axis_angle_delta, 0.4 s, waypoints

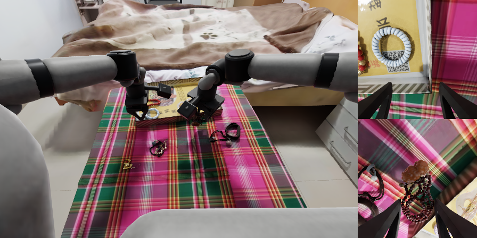R 504 -26 61, 4 1 -100, 69 72 3, 40. L 526 190 63, 10 -1 -100, -99 -8 -10, 55. Base. Camera 65 62 489, 70 -1 -71, -1 -100 0

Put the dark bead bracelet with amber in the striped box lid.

right position: 10.0 -2.1 2.0; rotation: 0.23 -0.69 -0.68 18.1; gripper: 0.0
left position: -10.9 2.0 -0.2; rotation: 0.00 0.99 0.14 3.7; gripper: 5.6
base: 0.0 0.0 0.0
